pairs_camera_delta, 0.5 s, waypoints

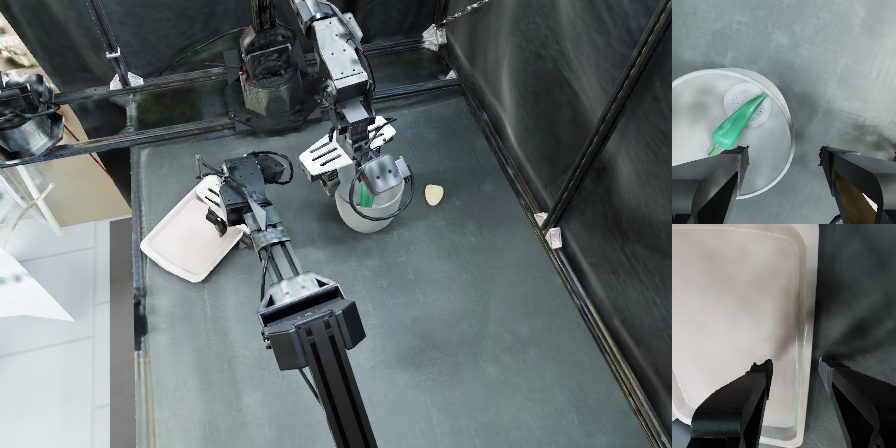R -189 23 993, -20 44 87, 83 55 -9, 34. L 15 -68 901, 1 56 83, -84 46 -30, 50. Camera 847, -1 -57 -82

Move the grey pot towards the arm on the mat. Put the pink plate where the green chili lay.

R: position x=+1 y=+0 z=+1 rotation rx=+0.0 ry=+0.0 rz=+0.0 grip=-1 | L: position x=+0 y=+28 z=+41 rotation rx=+0.0 ry=-0.1 rz=+0.1 grip=-1
